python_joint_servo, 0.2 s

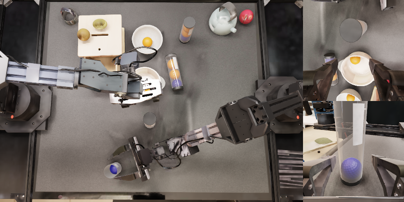R joints 20 51 8 -1 -56 -1, -223 135 37, -34 94 -6, 94 34 0, 63. L joints -2 8 10 5 60 -101, -6 29 144, 4 -23 -97, -14 96 -24, 61. Camera -155 9 943, 18 0 -98, 0 -100 0
right.servo_j([0.348, 0.891, 0.145, -0.019, -0.985, -0.012])
right.gripper.move(0.063)
left.servo_j([-0.042, 0.132, 0.167, 0.080, 1.047, -1.770])
left.gripper.move(0.061)

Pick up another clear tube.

right.servo_j([0.349, 0.846, 0.231, -0.018, -1.031, -0.009])
left.servo_j([-0.059, 0.114, 0.172, 0.090, 1.033, -1.744])
